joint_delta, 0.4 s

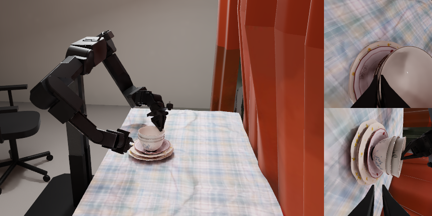R joints 10 82 39 -94 40 -26 -34, 275 -360 118, 40 78 -48, 24 42 88, 12. L joints 31 2 -59 89 42 25 -61, 394 -176 115, 28 -62 -73, -63 -70 35, 5. Camera 566 -1766 813, -10 93 -34, 99 10 0

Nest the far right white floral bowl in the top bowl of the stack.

R500500500500500500500501 L500500500500500500501512
